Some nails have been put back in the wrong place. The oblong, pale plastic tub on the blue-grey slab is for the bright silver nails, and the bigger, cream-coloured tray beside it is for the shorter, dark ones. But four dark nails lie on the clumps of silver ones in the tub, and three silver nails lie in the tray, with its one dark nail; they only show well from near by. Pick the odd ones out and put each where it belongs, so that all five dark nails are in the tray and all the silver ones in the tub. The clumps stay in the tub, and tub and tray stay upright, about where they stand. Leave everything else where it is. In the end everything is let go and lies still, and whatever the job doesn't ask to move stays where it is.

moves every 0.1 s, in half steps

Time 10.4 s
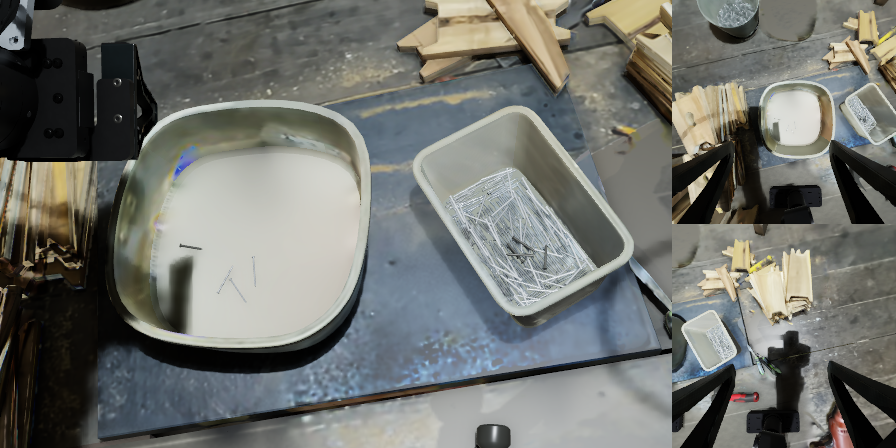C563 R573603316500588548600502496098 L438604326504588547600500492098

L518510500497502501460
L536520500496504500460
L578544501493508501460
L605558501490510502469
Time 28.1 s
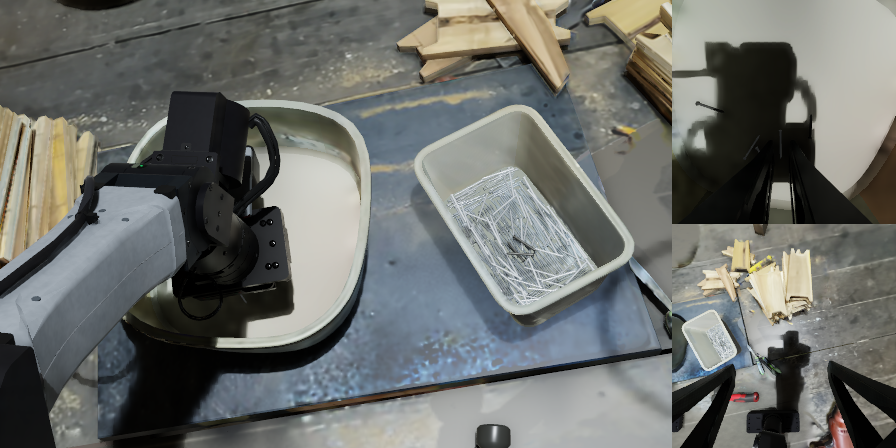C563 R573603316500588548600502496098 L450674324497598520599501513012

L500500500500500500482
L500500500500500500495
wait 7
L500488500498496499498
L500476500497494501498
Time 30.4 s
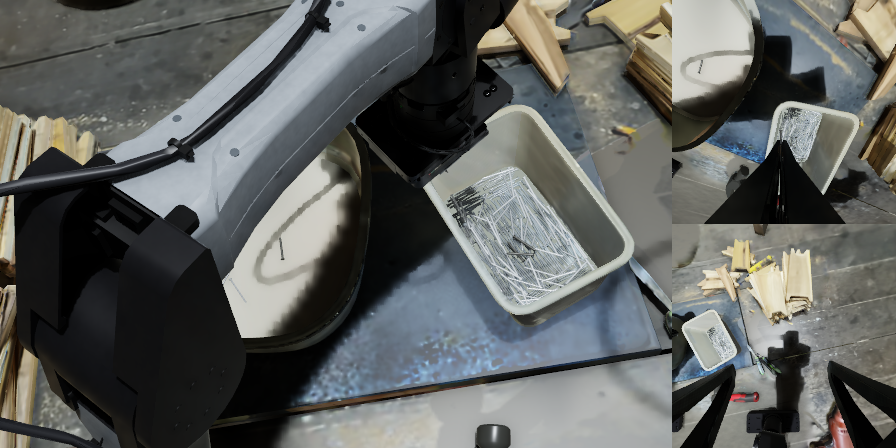C563 R573603316500588548600502496098 L499648336496600508575498566002

L589570496488436501498
L561592490488440501498
L530586489491450500498
L514576494496458498498
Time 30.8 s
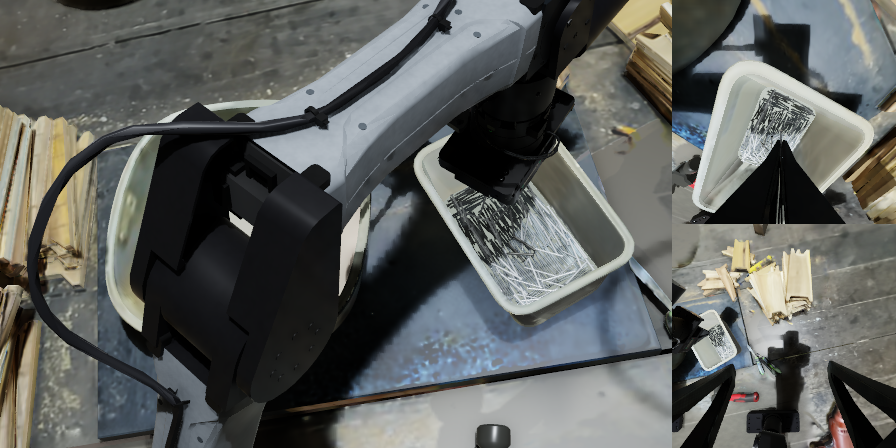C563 R573603316500588548600502496098 L509660335494600502558501581002

L507560495498468499498
L504550496498476499498
L504538496498482499498
L501532494497486501498
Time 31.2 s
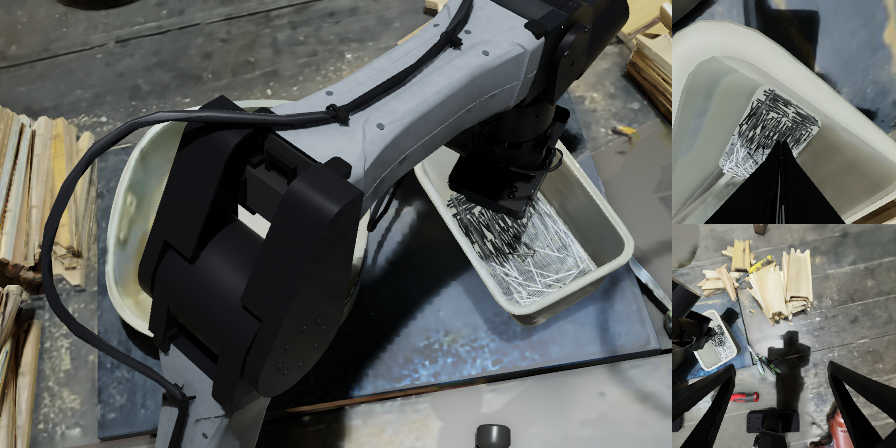C563 R573603316500588548600502496098 L510668336496600502547500588002

L497522492496490503498
L496516491496492504498
L492512489496494504498
L491512487495496506498
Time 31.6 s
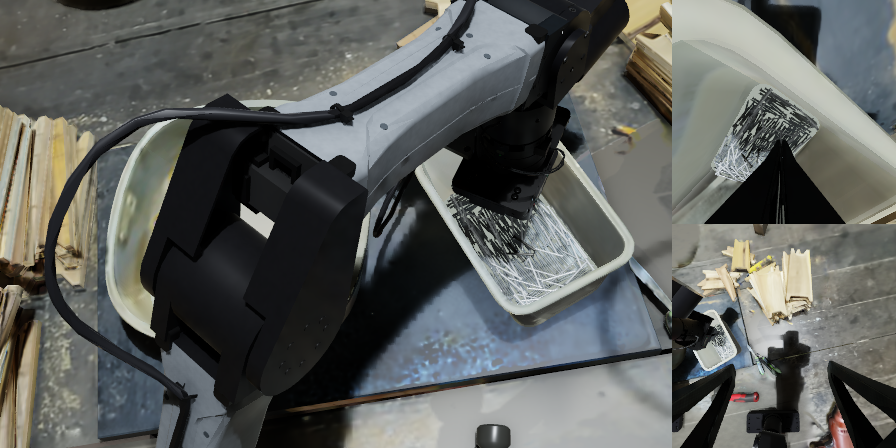C563 R573603316500588548600502496098 L511669336498600503545499589002

L491512487495496506498
L491510487495496506498
L491510487495496506498
L491508487495498506498
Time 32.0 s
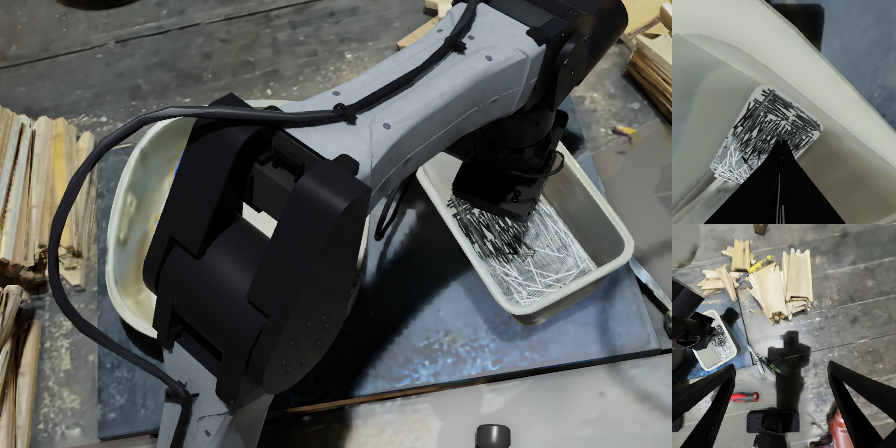C563 R573603316500588548600502496098 L511670336497600502543500590002

L494504490
L495500493
L496498498
hold
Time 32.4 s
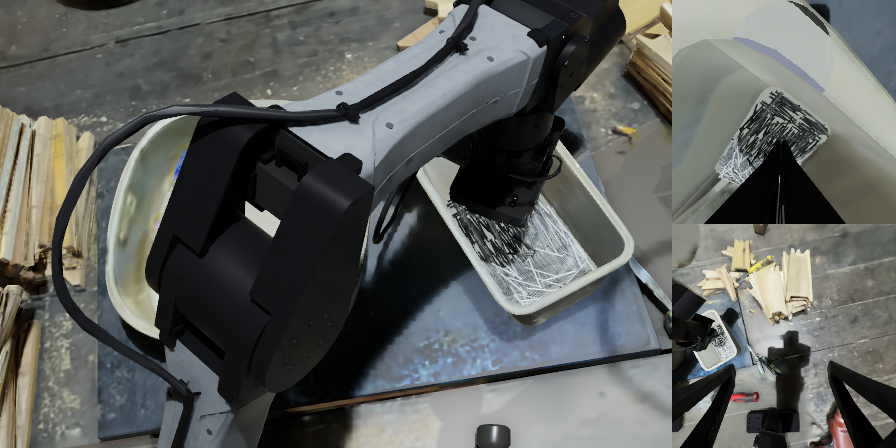C563 R573603316500588548600502496098 L510671334495600500543503590002

hold
L501498503
L503498504
L501498503
L500498504
L500498504
L503498504
L503498504
L503498504
L503498504
L503498504
hold
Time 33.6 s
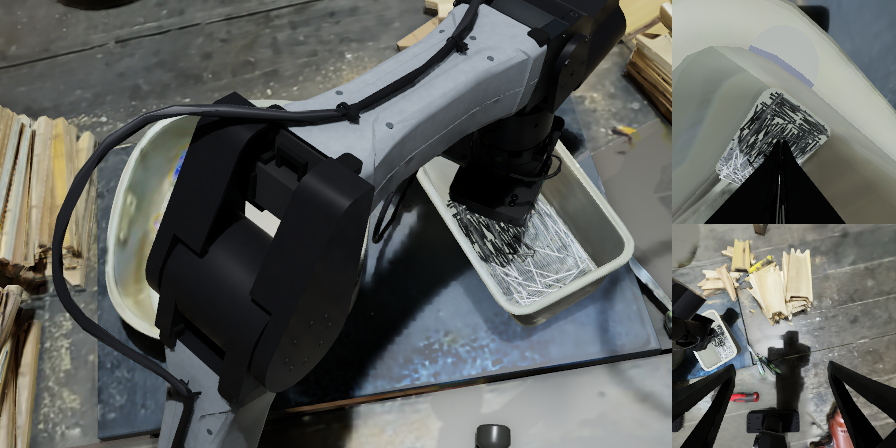C563 R573603316500588548600502496098 L510670335494600500543503590002

hold
hold
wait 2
L500500500501500498514
L500500500501500498510
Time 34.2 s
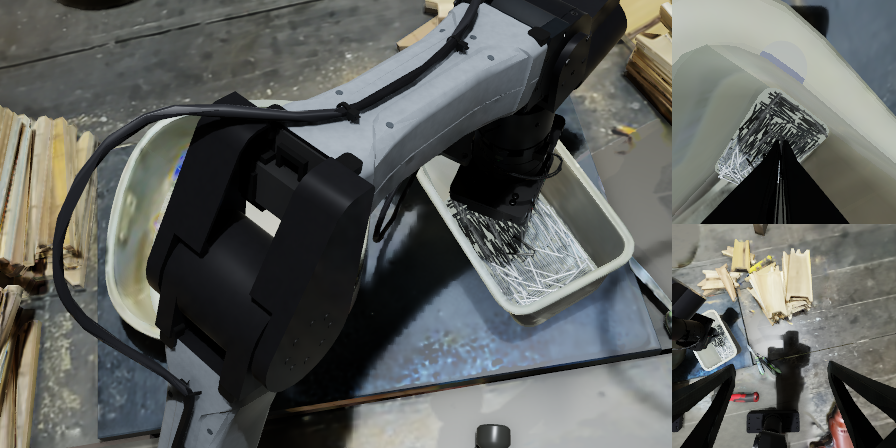C563 R573603316500588548600502496098 L510670335495600500543502590009

L501500498501500498507
hold
hold
hold
